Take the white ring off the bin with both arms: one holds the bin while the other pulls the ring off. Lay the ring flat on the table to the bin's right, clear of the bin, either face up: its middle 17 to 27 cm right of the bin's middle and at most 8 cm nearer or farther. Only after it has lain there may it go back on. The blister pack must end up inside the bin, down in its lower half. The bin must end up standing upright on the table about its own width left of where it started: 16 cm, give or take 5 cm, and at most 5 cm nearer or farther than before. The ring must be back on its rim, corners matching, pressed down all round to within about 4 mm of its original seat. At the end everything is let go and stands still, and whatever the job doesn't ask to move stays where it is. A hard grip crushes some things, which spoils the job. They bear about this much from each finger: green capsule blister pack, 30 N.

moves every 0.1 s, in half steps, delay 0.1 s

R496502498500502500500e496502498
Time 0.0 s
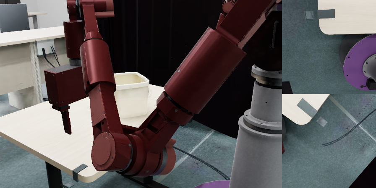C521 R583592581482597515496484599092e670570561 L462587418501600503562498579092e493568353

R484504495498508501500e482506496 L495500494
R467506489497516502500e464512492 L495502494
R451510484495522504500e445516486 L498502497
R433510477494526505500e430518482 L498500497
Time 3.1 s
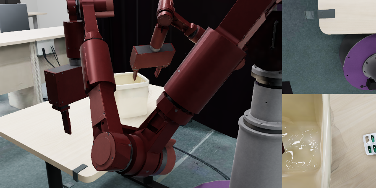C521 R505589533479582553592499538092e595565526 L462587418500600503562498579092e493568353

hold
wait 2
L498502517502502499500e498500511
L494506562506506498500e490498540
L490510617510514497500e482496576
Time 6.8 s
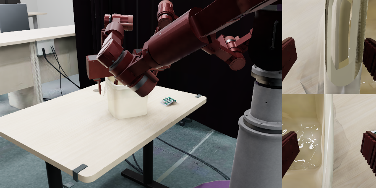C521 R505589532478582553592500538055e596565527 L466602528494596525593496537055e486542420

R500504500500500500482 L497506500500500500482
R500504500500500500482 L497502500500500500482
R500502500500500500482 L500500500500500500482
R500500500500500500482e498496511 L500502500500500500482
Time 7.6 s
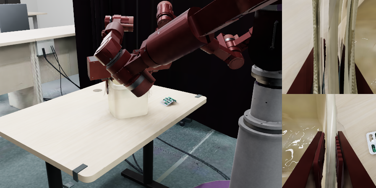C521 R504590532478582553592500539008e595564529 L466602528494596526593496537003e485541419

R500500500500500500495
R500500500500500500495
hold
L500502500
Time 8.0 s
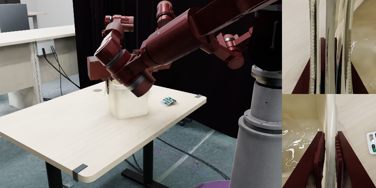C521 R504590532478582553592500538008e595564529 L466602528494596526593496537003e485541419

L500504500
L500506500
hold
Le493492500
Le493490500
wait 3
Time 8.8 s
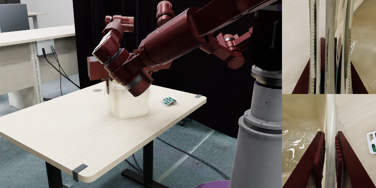C521 R504590532478582553592500538008e595564529 L466602529494596526593496537002e484540419

R500492500
R500484500
R500480500502500496492
R500476500504500489492
R500476500506500488492
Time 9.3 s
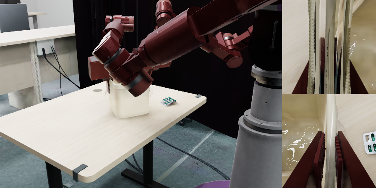C521 R505586533483582555592494538009e591561530 L467602529494596527593495537002e484540419

R499474498506500488492e466470505 L496500498
R499474498505500486492e466468505 L496500498
R497474500506500488492 L498502497
R498486501504500495492 L498502497
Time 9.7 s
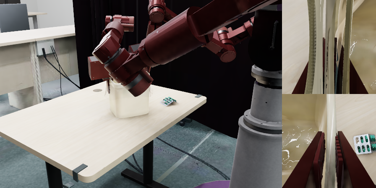C521 R505582532490581557591485538009e586557530 L467602529494596527593495537002e484540419

R498494501 L496502498
L496502498
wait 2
L496502498
L496502498
hold
L498500497498500501536
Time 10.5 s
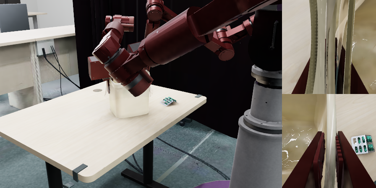C521 R505581533490581558591484538009e585555529 L466602529494596527593496537012e484540419

L498502497498500501536
L500502500500498500517
hold
hold
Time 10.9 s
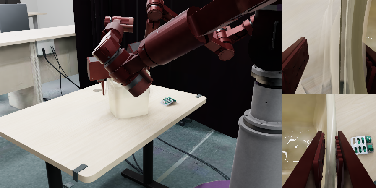C521 R505581533490581558591484538009e585555529 L465603528493596526593497537038e484540419

hold
L500472500
L497444500
L496418501
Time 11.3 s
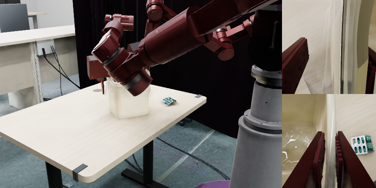C521 R505581533490581558591484538009e585555529 L465598528493596525593497537038e482538420

L494404499
L496400501
L496402501
L497444500
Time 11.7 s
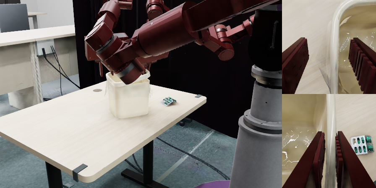C521 R505581533490581558591484538009e585555529 L464577527493597525593497537038e479531421

L498486501e490486500
Le493490498
hold
hold
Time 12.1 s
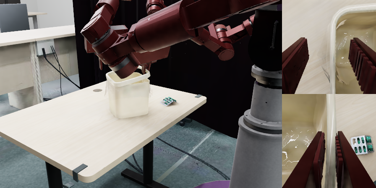C521 R505581533490581558591484538009e585555530 L464575528493596525593497537038e477528422

hold
R500482500498492504492 L502480499500500500540
R499460498496482508492 L500460500500500500540
R510456527495484506492 L493452478508492491532
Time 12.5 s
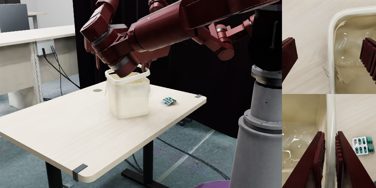C521 R504576532483581556589488544009e586556533 L464571527493596525593497537078e475528419

R524456557496492505492 L487454452517482482514
R527456567498494504492 L483458443520478483500
R527458567498494504492 L480462440520478483500
R527458567498494504492e527510533 L484458442519480481500
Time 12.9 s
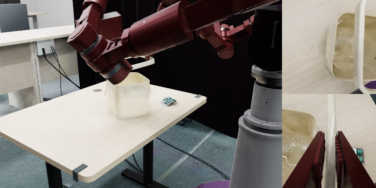C521 R509567545477582553586492550009e590556543 L461561517500592539585479549092e470533408

R527458567500492503492e525510527 L482458441519480481500
R529458566498494504492 L483458443520480483500
R529458566498494504492 L484458442520480483500
R527458567498494504492 L484458442519480481500
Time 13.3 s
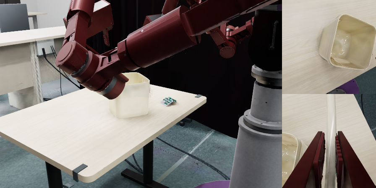C521 R515558559472582550584495555009e595557551 L458551505506585552572460557092e468541394

R527456567498494504492e520498530 L483460443519478481500
R527456567498492504492e519498526 L486458444520478483500
R528458564496494505492 L486458444520480483500
R529458566498494504492 L486456444520480483500
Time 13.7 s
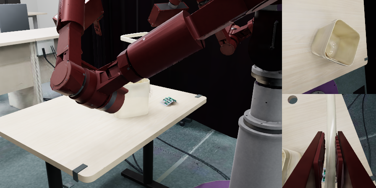C521 R521548573467582547580499559009e599556559 L454541492508576565556443560092e469547381

R527456567498492504492 L483458443520478480500
R517476540 L491478467512488489500
R506494511e498500497 L500498493
Re493502488
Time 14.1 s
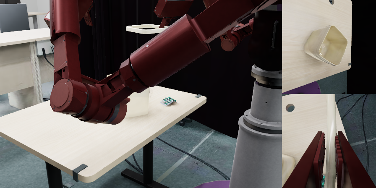C521 R525542582464582545578500562009e602554564 L451536484507569572544433560092e471551374

hold
hold
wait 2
R497510502e503504498
R490538513502502499492e519518496
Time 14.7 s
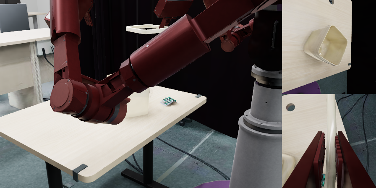C521 R525543582464582545578501562009e604556563 L452536484507569572544433560092e471551374

R484576522e540534490
R484610529e561550485
R490640530499502498492e579556479
R496656525e589556476
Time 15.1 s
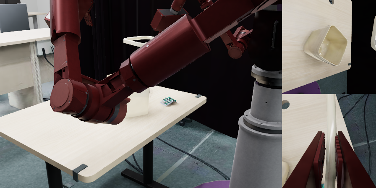C521 R521564587464581546579500561009e614564560 L452536484507569572544433560092e471551374

R510672517e597554473
R521674512e600548471
R530662503e593538471
R535638497499498498492e581528475
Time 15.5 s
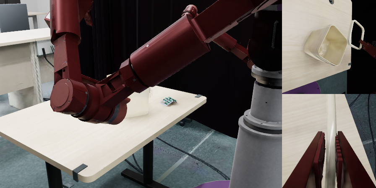C521 R524600590465582546579500561009e633573555 L452536484507569572544433560092e471551374

R532608493e565520480
R522564493e538510487
R510524497e515504494
R503504500
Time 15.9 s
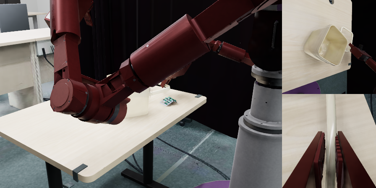C521 R528615588465582545579500562009e643577551 L452536484507569572544433560092e471551374

hold
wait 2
R500512500
R500524500
R500526500
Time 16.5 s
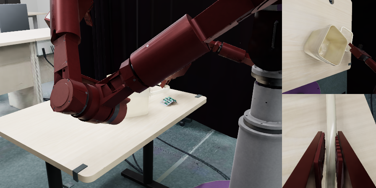C521 R528617589465582545579500562009e643577551 L452536484507569572544433560092e471551374

R500522500
R500520500
R500510500500500500527
R500502500500498500527
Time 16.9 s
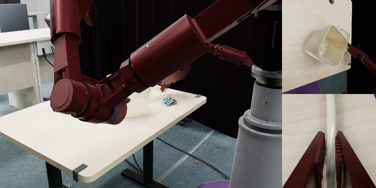C521 R528621590465582545579500562022e644577550 L452536484507569572544433560092e471551374

R500500500500500500512
hold
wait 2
R500470497500498500500
R502440493
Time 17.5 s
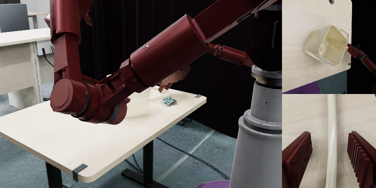C521 R529619588465582545578500562035e645577551 L452536484507569572544433560092e471551374

R512428469501484504540
R519426441502468509540
R526430434502466509522
R528434430502466509505
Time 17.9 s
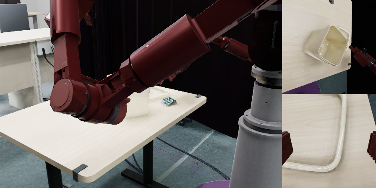C521 R531603578452580538565503576077e652576554 L452536484507569572544433560092e471551374

R527436433502466509500
R527434433502464509500
R516462461502480506500
R505492494
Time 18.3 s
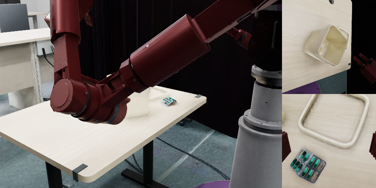C521 R537591566441576527546505589079e661574557 L452536484507569572544433560092e471551374

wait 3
R500502500499500498500e500500500
R500506497498496497500e500500500
R501512494499490496500e503500498
R503520490498486494500e506502495
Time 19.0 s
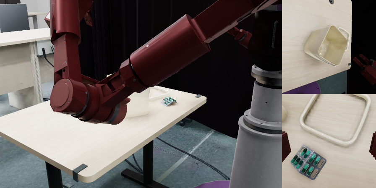C521 R537592565442577524543504590079e662574557 L452536484507569572544433560092e471551374

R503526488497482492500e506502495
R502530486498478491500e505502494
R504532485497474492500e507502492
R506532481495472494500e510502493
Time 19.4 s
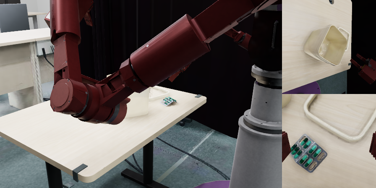C521 R537599562443581513527504596079e664575556 L452536484507569572544433560092e471551374

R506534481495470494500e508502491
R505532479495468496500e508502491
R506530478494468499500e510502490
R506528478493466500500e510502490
